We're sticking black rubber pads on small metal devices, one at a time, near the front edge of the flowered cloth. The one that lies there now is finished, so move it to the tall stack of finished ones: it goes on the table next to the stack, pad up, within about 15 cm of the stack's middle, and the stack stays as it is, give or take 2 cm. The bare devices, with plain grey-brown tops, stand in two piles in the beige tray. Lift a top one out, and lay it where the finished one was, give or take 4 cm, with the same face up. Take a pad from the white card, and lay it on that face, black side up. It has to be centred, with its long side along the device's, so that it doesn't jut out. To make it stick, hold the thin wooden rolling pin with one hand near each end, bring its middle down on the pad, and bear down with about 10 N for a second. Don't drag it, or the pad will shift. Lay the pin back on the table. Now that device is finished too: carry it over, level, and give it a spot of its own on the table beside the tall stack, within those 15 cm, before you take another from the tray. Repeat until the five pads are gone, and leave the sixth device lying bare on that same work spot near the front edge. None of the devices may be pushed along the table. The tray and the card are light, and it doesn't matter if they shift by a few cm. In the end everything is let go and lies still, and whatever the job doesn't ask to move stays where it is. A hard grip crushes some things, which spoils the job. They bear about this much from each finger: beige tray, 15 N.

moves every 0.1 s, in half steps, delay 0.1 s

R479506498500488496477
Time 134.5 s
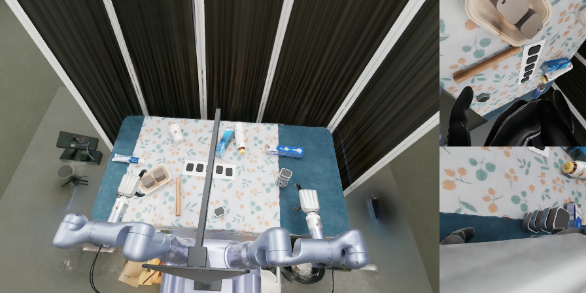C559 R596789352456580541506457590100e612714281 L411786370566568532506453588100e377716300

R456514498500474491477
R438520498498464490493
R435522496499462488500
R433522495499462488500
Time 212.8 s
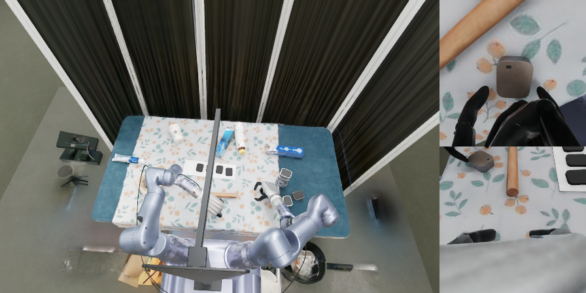C559 R553820368423564500505505600044e600724315 L498822349492599488580499440062e446724351

L487474543494466499500
L484486546492460498500
L484492546493460496500
L483498543492460498500
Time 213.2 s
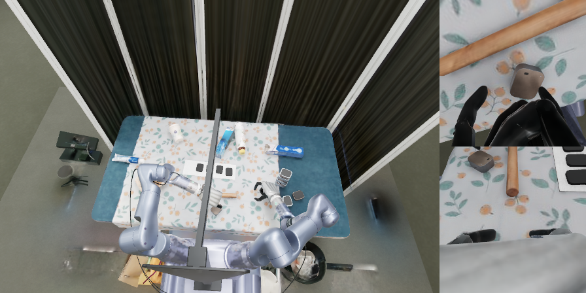C559 R553820368423564500505505600044e600724315 L496817358498598482592495461064e441718352

L484500546492460498500
L484502546491460496500
L482502545491460496500
L483504543492460498500
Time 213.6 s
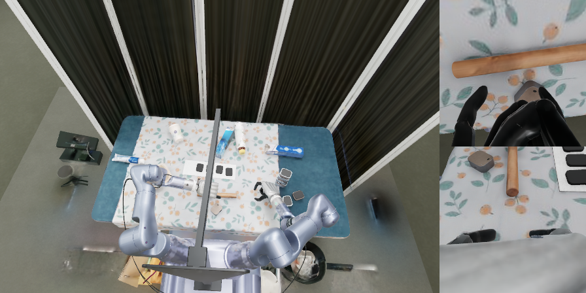C559 R553820368423564500505505600044e600724315 L492817367506597476599491488064e434719352

L483502543492460498500
L483502543492460498500
L482502545492460498500
L482502545490460497500
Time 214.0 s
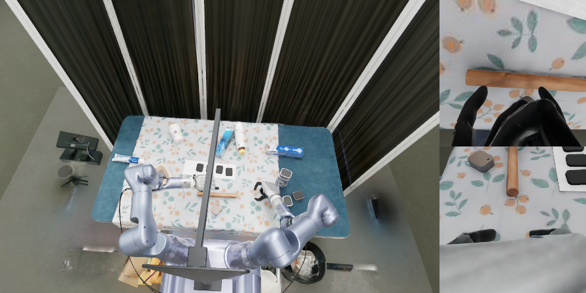C559 R553820368423564500505505600044e600724315 L489818375515595474598489517064e429719351

L482504545491460496500
L483504543493462496500
L482504540490462497500
L483502543490460497500
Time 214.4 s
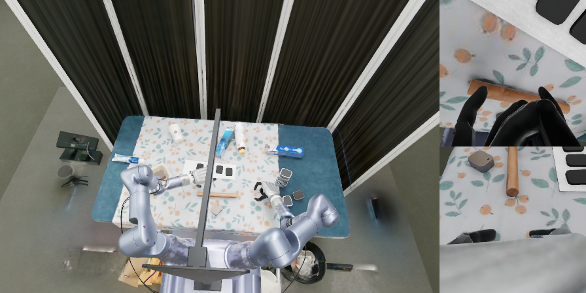C559 R553820368423564500505505600044e600724315 L486818384525593474589489544064e426719351

L482502545490460497500
L484502541490460497500
L481504542490460497500
L484504541489460495500e495506497
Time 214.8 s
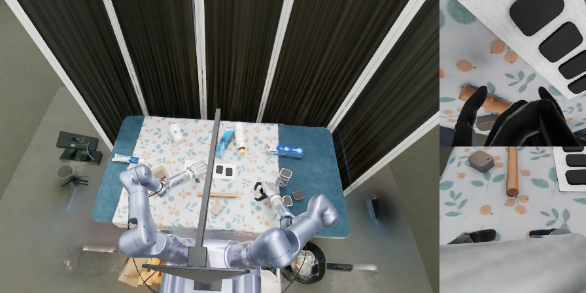C559 R553820368423564500505505600044e600724315 L482818394533591476573491568064e425719350

L485504539490460497500
L486504538490460497500
L487504538489462495500
L489504535491464496500
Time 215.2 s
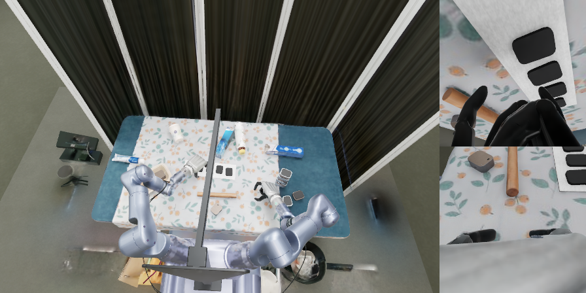C559 R553820368423564500505505600044e600724315 L478819403542589482551494586064e426720350

L491504531493470496500
L497502523495476497500
L498502513496488500500
L502502510496490498500
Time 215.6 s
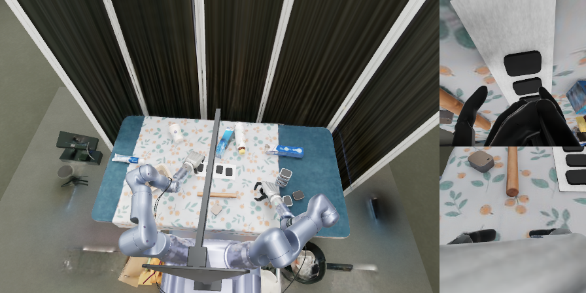C559 R553820368423564500505505600044e600724315 L476820409546588487533497594065e429720351

L496504512496488498500
L498504513498488499500
L499504511498490499500
L502502510496490498500
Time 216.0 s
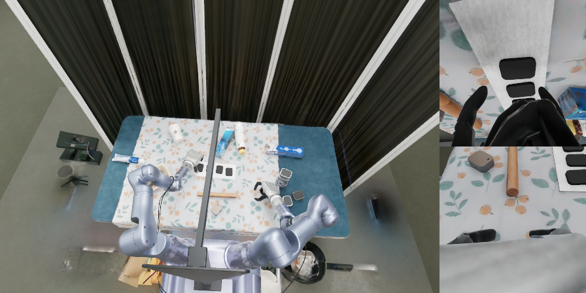C559 R553820368423564500505505600044e600724315 L475820411548587489525498597065e431720351

L499502511496488498500
L501502507498492499500
hold
hold
